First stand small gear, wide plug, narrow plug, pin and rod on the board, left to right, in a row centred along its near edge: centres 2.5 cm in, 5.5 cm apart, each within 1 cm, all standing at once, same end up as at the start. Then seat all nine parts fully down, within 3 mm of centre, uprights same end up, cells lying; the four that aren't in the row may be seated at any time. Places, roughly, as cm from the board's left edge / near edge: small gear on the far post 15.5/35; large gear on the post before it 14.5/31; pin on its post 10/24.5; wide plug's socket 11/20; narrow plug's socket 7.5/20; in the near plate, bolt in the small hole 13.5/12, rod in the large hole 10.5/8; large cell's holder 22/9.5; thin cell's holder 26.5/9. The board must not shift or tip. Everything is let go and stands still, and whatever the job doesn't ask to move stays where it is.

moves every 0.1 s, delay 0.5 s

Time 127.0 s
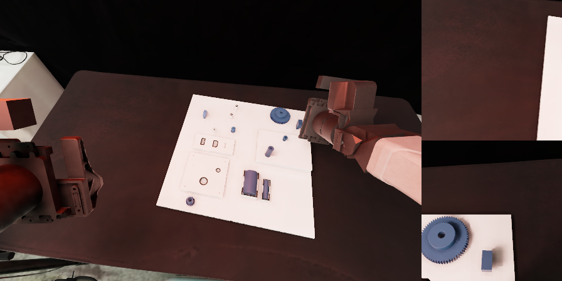C558 R562621333518564575597503474030 L447579282498566575600503499073

R502510506
R504508503500502500500
R504506501
R503509499
R503511498
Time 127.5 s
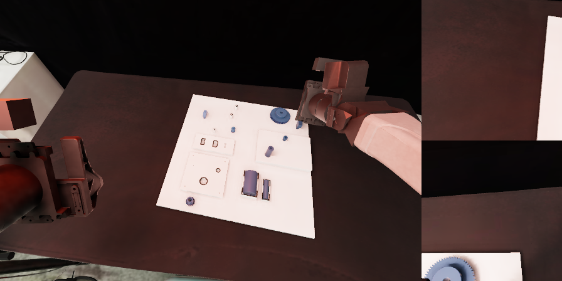C558 R562621343519562576596504474030 L447579282498566575600503499073

R502512497498502500500
R501512498
R500511499
R499511499
R499509499
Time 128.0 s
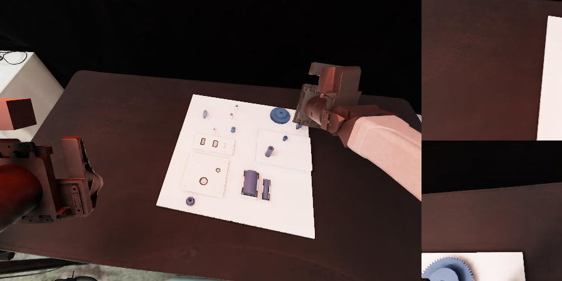C558 R562624343519562576596504473030 L447579282498566575600503499073

R500507499
R501505499
R501503499
R501503499
R501503499
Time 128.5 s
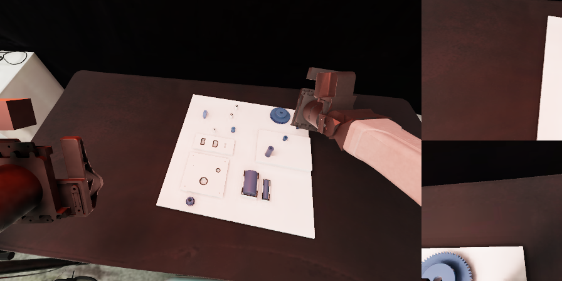C558 R562627343520563575596503472030 L447579282498566575600503499073

R501502500
R501502500
R501502500
R501502500
R501502500
R501502500
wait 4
R500489501502500500500
R500476503504500500500
R499468503506500500500
R499460504508500501500
R498439504510500501500
R496417504512499501500
R496419505512499501500
R496427510513499501500
R492437496512499501500
R488445480509499501500
